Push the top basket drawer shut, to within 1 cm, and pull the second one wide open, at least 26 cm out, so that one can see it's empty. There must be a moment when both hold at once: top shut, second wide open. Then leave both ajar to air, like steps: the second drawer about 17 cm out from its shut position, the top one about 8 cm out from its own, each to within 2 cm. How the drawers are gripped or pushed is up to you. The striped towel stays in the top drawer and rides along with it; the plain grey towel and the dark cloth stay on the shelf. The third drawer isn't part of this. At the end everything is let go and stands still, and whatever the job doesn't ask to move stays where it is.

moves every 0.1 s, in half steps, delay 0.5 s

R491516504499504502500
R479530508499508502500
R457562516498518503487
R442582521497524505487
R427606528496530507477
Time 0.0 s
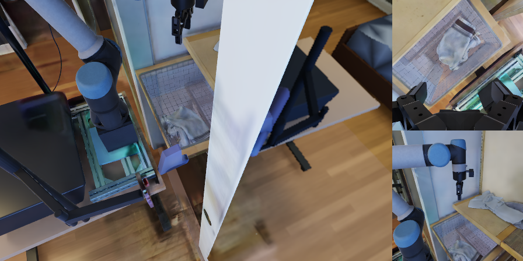C556 R492635437498600498469498405085

R420614531495532509489
R417620531493534507479
R417620531493534507489
R417620531493534507478
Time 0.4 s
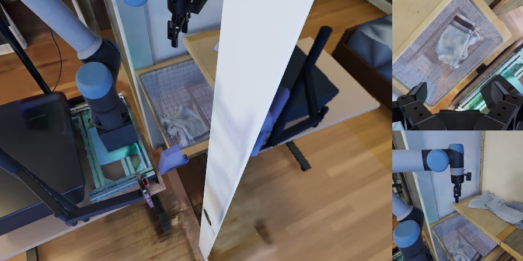C556 R487642439497600498462497407079

R416620530493534507489
R416620530491534506478
R416620530491534506489
R416620533491534506478
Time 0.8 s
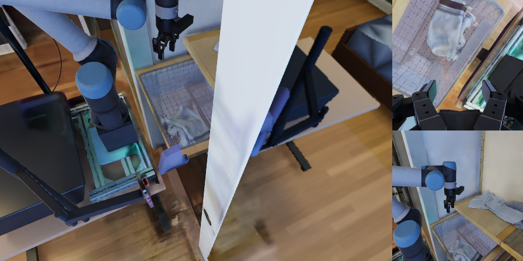C556 R474662444491600496444492417056

R415622532491534506488
R417622531491532506480
R419624528491530506490
R435620521491524506485
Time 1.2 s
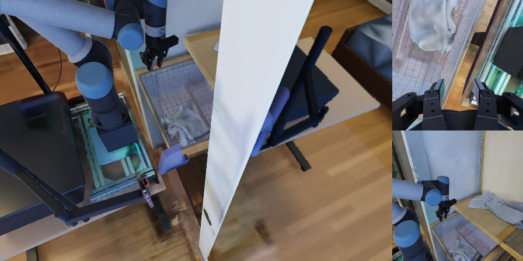C556 R459684450487599494428486432035

R446614516494520506494
R464608509495512504493
R471604506496508502500
R483594501
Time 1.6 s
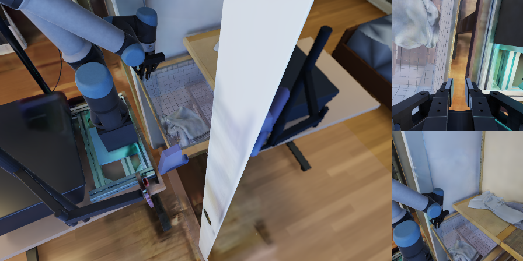C556 R445706456482598492416480449013

R487582499
R492556498
R492538498
R494516499
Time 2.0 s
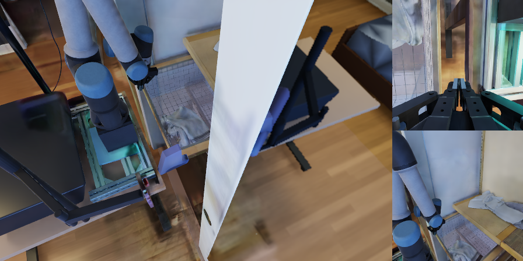C556 R437726460479597491411477460002

R494508499
R497500498
R497500498
R495500497
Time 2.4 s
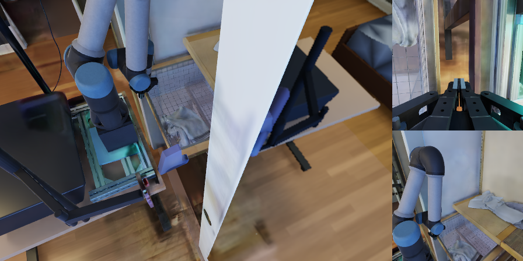C556 R436740460479597490411477461001

R496500500
hold
hold
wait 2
R508500502501502498499
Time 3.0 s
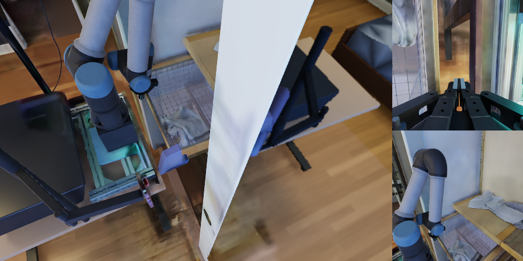C556 R435741460478597490411476461001

R516500505502502497499
R524498510504502493499
R526500511505500491499
R545500518507500485499
R560502525508500479499
R586502536512500470499
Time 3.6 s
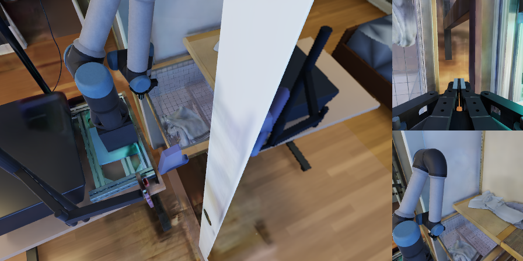C556 R436741460479597490411477461001

R599502542516500463499
R610502546518500459499
R611502545518500459499
R613504546515500460499
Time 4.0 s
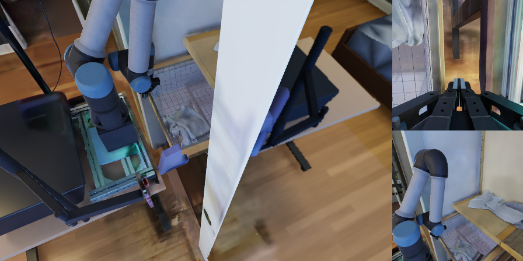C556 R441741462485599494409484461001

R613504546515500460499
R613504546517502461499
R611504545518500459499
R603504542516500463499
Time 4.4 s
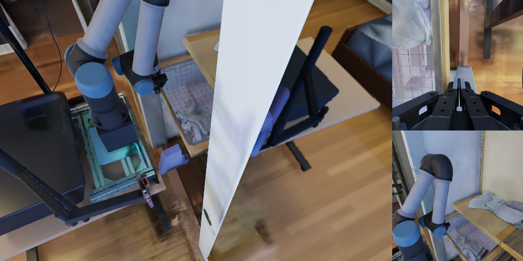C556 R458742470508600504409509460001

R596504538514500466499
R582502531512502472499
R572502528511502474499
R556502520508500479499
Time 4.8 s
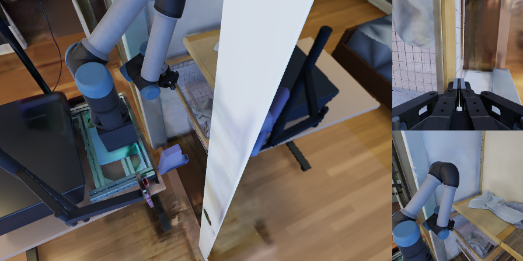C556 R478742479532594514414535463001

R548502518506500483499
R531502510503500488499
R522502506502502492499
R509500501
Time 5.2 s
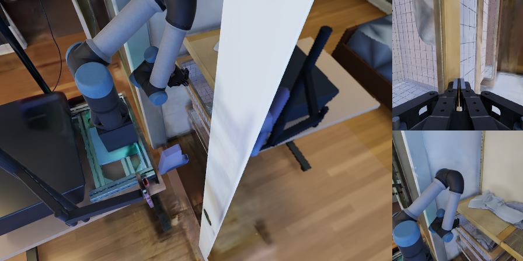C556 R495743486550584522423555467001

R504500500
hold
hold
hold
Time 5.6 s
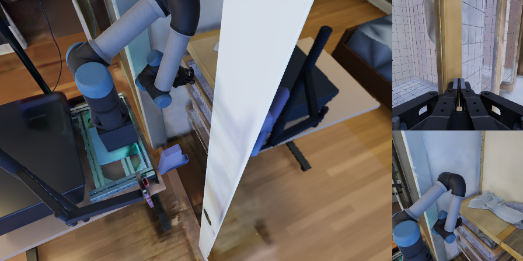C556 R502743489558577525429564470001

R491514495497500505499
R480528490495500511499
R473568486492500516514
R472600488492500516514
R480634490495500511532
R487644494499500506520
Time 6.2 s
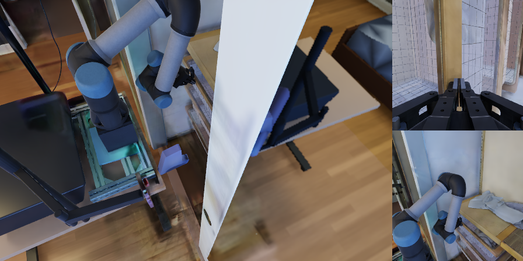C556 R503743489559577525429564470001

R492646498501500498533
R496640500501500494521
R511616505506500487521
R526598511508500484508
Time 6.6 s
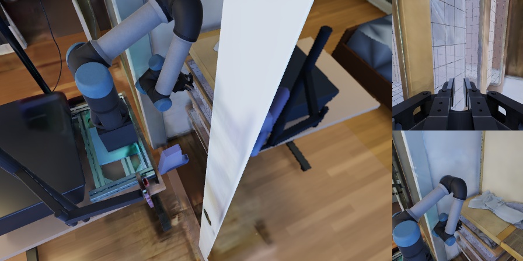C556 R499756487552582522424557467015

R541572518510500480506
R546560521509500477500
R539544517507500481500
R529540511506500487500
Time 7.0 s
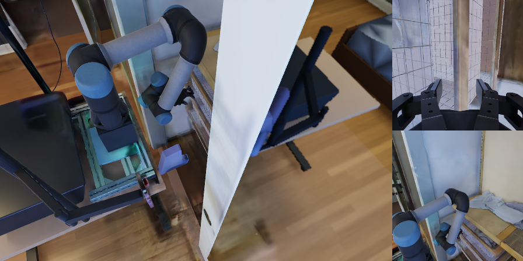C556 R498782487554581523425558468048

R517530506501500494500
R513526506502498497500
R507514504
R502508501
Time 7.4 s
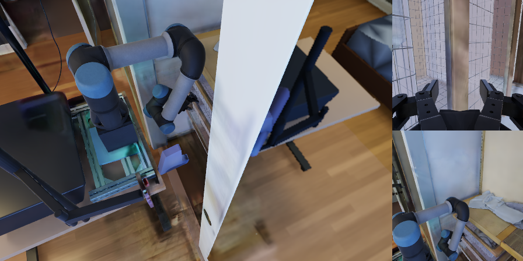C556 R506795490564572527434569472055

hold
hold
hold
hold
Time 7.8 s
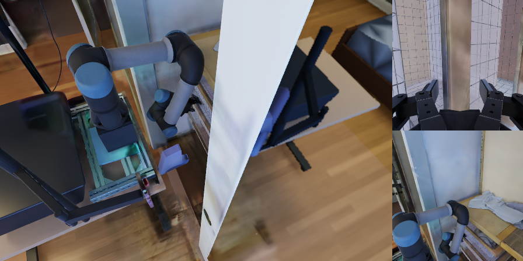C556 R509800492567568529437573473055

R489500495497500505500
R477498491495500509500
R460494485490500520500
R452492482489500526500
R437490476484500537500
R431488471484500542500
R419488467482500545500
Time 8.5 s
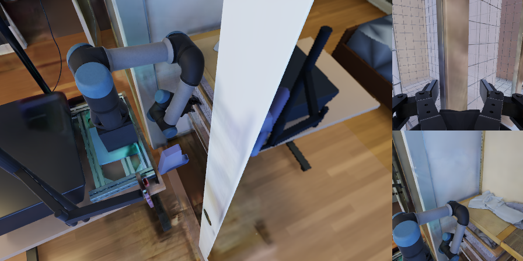C556 R508801491566570529436572472055

R417488468482502545500
R408492462479500546500
R402494461481500547500
R397496458481500547500
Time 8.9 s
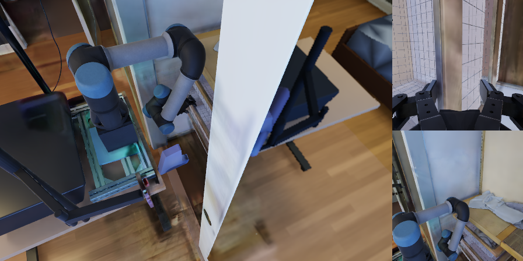C556 R499800487552582522424557467055

R397494458482500545500
R395492457480500544500
R392490455482500545500
R395488457482500545500
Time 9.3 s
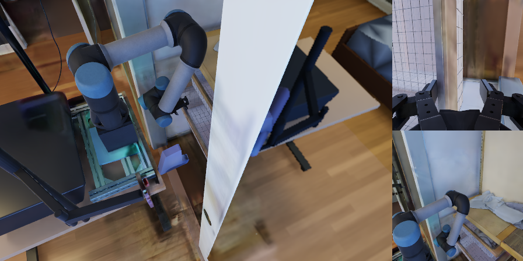C556 R483798480526596511412528462055

R397488458483500543500
R418490466484500534500
R431490471488500528500
R457492483491500518500
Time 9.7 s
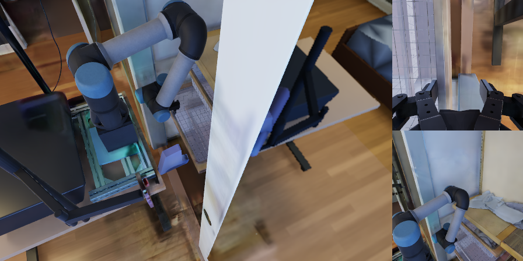C556 R464797472497600499408497460055

R468494487494500513500
R486498496
R494498499
hold
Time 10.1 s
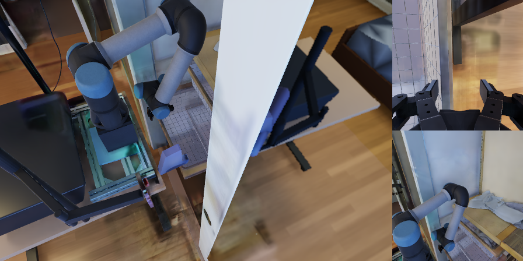C556 R447796465472595488412470463055

hold
hold
R509508505502500497500
R518518509503500495500
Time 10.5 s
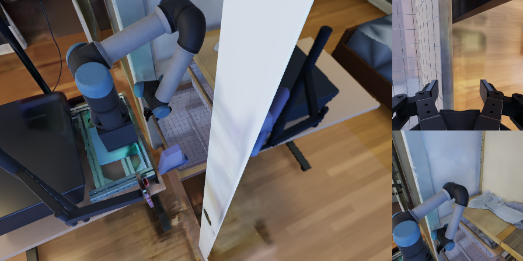C556 R442795463466593485415462464055

R528526512505500491500
R530526512504500490500
R530518512505500489500
R529508511504500490500
R532500513505500489500
